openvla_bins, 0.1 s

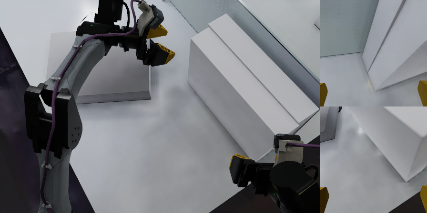R 221 119 691, -17 -41 90, 97 7 22, 93. L 19 -180 869, 94 6 34, 19 74 -64, 93. Camera 901, -8 -37 -93

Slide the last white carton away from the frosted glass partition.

124 129 130 126 124 124 255 121 124 132 126 122 121 255
